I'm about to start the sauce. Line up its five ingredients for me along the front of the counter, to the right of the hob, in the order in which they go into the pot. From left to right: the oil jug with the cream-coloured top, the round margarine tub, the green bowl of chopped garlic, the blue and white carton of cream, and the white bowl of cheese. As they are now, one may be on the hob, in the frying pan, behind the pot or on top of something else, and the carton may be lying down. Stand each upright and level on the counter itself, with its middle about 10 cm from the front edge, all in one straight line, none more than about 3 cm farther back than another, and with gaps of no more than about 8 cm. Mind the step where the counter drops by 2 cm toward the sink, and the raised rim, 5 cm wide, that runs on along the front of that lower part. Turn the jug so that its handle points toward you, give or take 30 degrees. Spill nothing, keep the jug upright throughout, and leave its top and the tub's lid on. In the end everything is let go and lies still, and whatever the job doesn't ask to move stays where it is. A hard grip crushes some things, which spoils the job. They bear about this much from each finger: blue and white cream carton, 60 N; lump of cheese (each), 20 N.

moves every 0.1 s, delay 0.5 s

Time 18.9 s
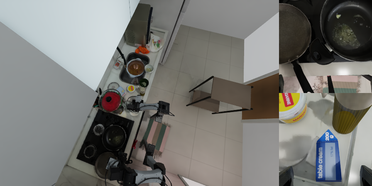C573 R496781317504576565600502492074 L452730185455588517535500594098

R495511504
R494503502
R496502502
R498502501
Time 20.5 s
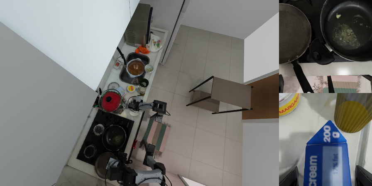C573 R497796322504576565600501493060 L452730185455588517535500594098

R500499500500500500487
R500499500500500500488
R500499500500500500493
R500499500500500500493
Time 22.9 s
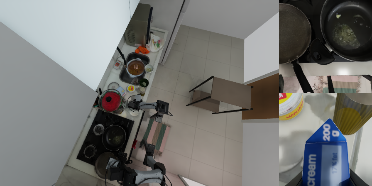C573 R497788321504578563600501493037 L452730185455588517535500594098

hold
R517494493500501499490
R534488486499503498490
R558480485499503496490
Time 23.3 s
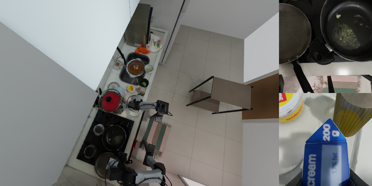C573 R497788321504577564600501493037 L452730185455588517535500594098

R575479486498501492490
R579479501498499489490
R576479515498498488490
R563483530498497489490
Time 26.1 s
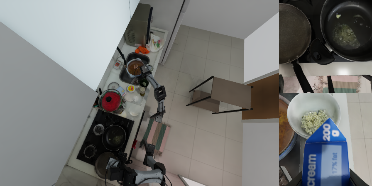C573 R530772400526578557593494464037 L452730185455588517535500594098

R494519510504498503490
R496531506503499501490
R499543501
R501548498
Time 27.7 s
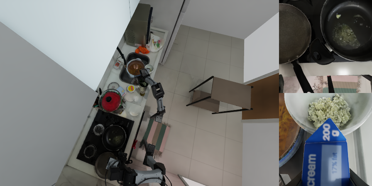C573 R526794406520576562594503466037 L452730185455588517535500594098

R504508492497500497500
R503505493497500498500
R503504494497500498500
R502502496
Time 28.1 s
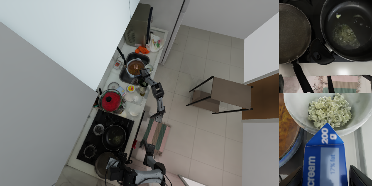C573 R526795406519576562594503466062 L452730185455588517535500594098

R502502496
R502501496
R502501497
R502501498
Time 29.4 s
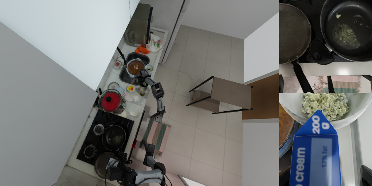C573 R527797404521577560594500467074 L452730185455588517535500594098

R497489491500500500500
R495480481499500499500
R491466471496494497500
R485452463495488496500
R481445461492474493500
R481447460488463490500
R483454460485457489506
R481457460483454489506
R478454460484452491506
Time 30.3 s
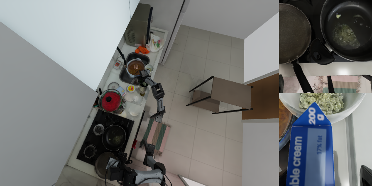C573 R526793400522579558595497468074 L452730185455588517535500594098

R477451458485452493500
R478454453486451493500
R479457450486451493500
R480463448486451493506
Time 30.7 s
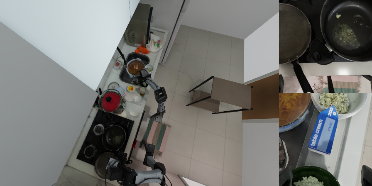C573 R523778391514582555599485498078 L452730185455588517535500594098

R481465447486451493506
R484471445487451493505
R486474443488451493500
R489481441488452492500
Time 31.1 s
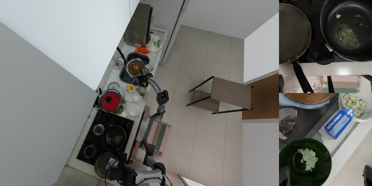C573 R518764383501589546588477541082 L452730185455588517535500594098

R490484441489452492500
R491487441489453492506
R493489442489454493506
R493495446488459493505
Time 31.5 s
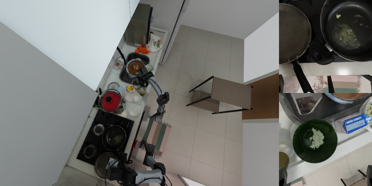C573 R514755372493594534559476577089 L452730185455588517535500594098

R494500448488463493500
R494512461486476494500
R496524472485488495500
R499522480486496496500
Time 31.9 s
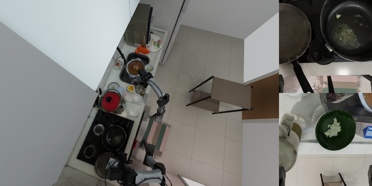C573 R512754359494598520517481597094 L452730185455588517535500594098

R498519484488498498500
R497513485490499500500
R497509485491499501500
R497509485491499501500
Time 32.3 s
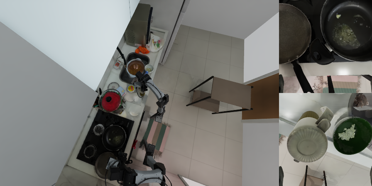C573 R510754349498599512484488598097 L452730185455588517535500594098

R497508485491499501500
R497507487492499501500
R498506490494499500500
R498504493496499500500
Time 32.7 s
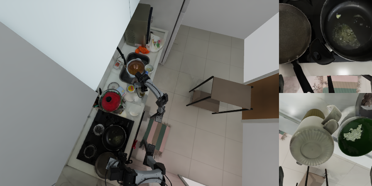C573 R510758348501600508482493598097 L452730185455588517535500594098

R499502496
hold
hold
hold
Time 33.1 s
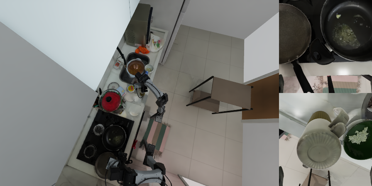C573 R510759346500600503482497598097 L452730185455588517535500594098

hold
R498508502502505501500
R496515503503509502500
R495525504503508502500
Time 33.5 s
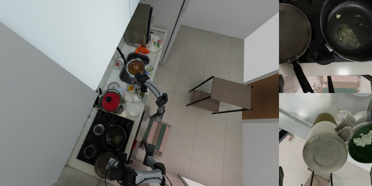C573 R509760344500600500482500598097 L452730185455588517535500594098

R492525510506507505500
R493524510507505505500
R494522509507504505500
R493509510508504506500
R491498512509503506500
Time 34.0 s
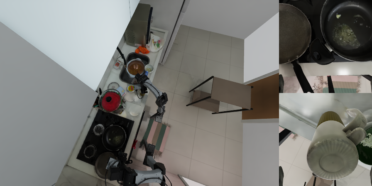C573 R510765342503600495483505598097 L452730185455588517535500594098

R491490513509503507500
R492489511508503506500
R493489510508503506500
R494489510508503505500
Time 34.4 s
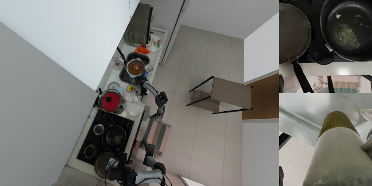C573 R512776340506599492485509599097 L452730185455588517535500594098

R495489508507503505500
R497492505505502503500
R499496503502502501460
R500500502501501500460
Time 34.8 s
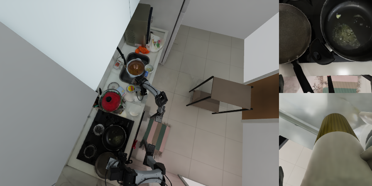C573 R511777341505600494485507599097 L452730185455588517535500594098

R501501501500500499466
R501501501500500499484
R501501501500500499484
R501501501500500499485
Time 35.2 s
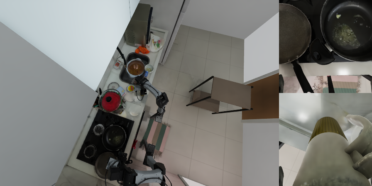C573 R509774343500600500488500599078 L452730185455588517535500594098

hold
R503492498499500498490
R505484496498500498490
R503475498499500499490
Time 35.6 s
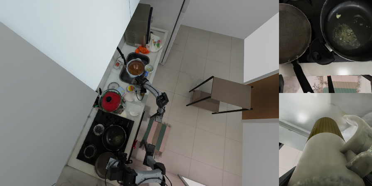C573 R509774343500600500488500599061 L452730185455588517535500594098

R501468500
R502475500
R503486498
R506497495497500497490
R506500495497500497490
R504499497498500497490
R504499498498500498490
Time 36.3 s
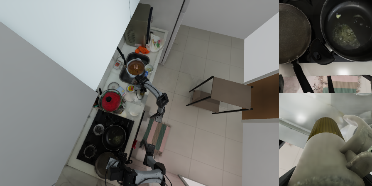C573 R508766345498600503488497599061 L452730185455588517535500594098

R503499498
hold
hold
R499498502
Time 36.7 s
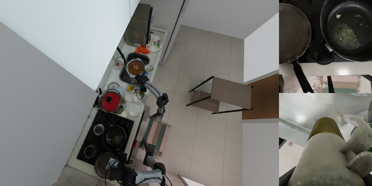C573 R509766344499600502488498599061 L452730185455588517535500594098

R500499501
hold
hold
hold
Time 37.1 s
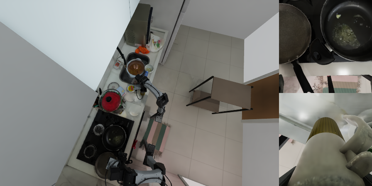C573 R509766343500600499488501599061 L452730185455588517535500594098

R499500498500514500490
R497500495500529500490
R495500491499542500490
R492500487499548501490
R491499484499550501490
R492499483499551501490
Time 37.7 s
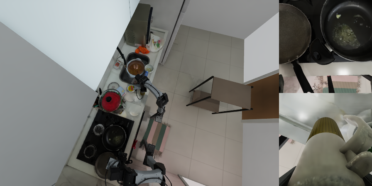C573 R509766343500600500489500599061 L452730185455588517535500594098

R493499482499552501490
R495498481499552501490
R495498480499552501490
R496496480500552501490
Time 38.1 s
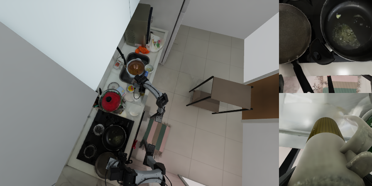C573 R508766342500600500525500597061 L452730185455588517535500594098

R496494480500552501490
R497493480500552501490
R497492479500553502490
R497491479500553502490
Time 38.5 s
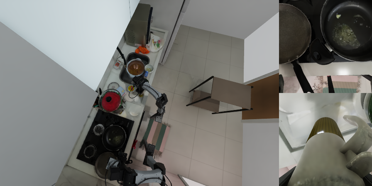C573 R504766338500600499567501574061 L452730185455588517535500594098

R498490479501552502490
R498489479500552502490
R498488478500552502490
R499487478500552501490
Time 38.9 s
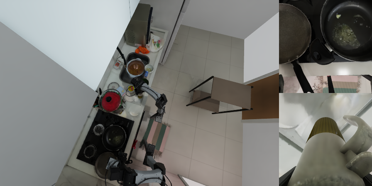C573 R502766334501600499594500534061 L452730185455588517535500594098

R498484479500552501490
R498482479501552502490
R495478482502550503490
R492477484502548504490
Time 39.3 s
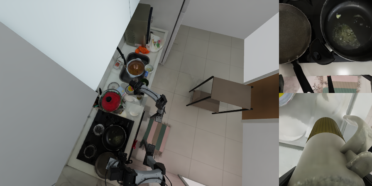C573 R499766330501600499599499486061 L452730185455588517535500594098

R495488487502534504490
R499503489501522502490
R502507491500511501490
R502504493501506502490
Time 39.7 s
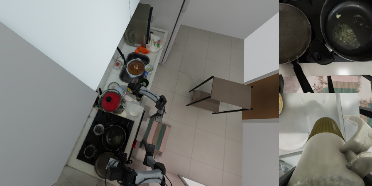C573 R497765324502600499581498442061 L452730185455588517535500594098

R498497496502503504490
R498496497502502505490
R499495497502501504490
R499495496502500504490
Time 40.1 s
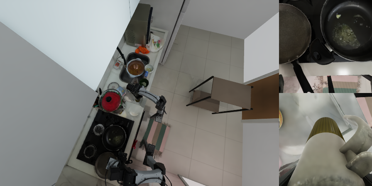C573 R495764321502600499559498419061 L452730185455588517535500594098

R499495497502500504490
R499496498501500503490
R497510501501500503490
R494524503
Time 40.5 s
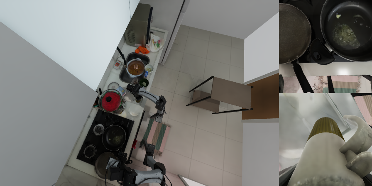C573 R495765321503600499556497417061 L452730185455588517535500594098

R495528502
R495524503
R495517503
R496514502500500501490
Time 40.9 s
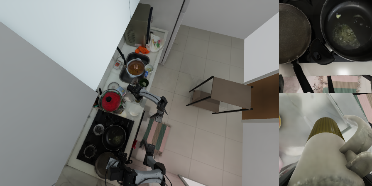C573 R495764320500600501556501417061 L452730185455588517535500594098

R497508501
R497504501
R498503501
R499502500
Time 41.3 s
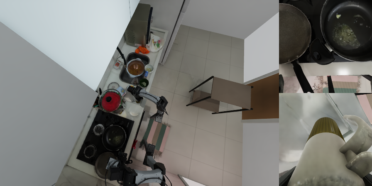C573 R496772319501600500556500417061 L452730185455588517535500594098

R499502500500500500538
R499502500500500500538
R500502500500500500525
R500504499
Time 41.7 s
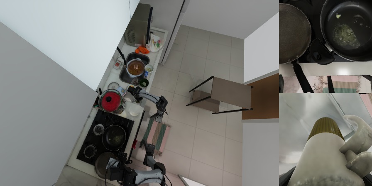C573 R495774320500600501556501417061 L452730185455588517535500594098

R500504499
R501504499
R501503499
R501503500
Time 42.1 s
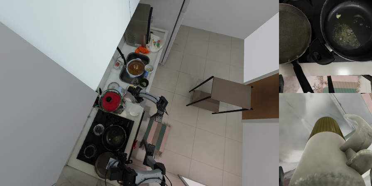C573 R495774320499600502556502417097 L452730185455588517535500594098

R500502500
R500502500
R500502500
R500502500
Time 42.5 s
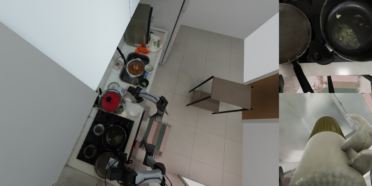C573 R495774320499600502556502417097 L452730185455588517535500594098

R500502500
R500502500
R500502500
R500502500
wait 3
R504490498498500498500
R507477496497500496500
R506463497498499497500
R505453498499498499500
R506450501504491503500
R506450504508483506500
R505465515510470503493
R503474526513459501493
R500483534515454498491
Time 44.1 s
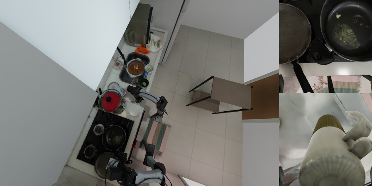C573 R493766321497600503556504417097 L452730185455588517535500594098

R498491541516453496494
R490499545517453496491
R484505547518452497494
R479508548519452498491
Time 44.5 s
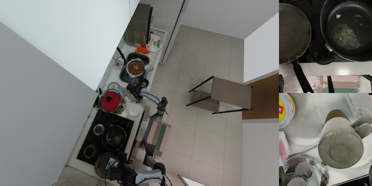C573 R491758323491599506568510427093 L452730185455588517535500594098

R475510548519452499493
R473514548520452499490
R472518548520453499494
R472521547520453499491
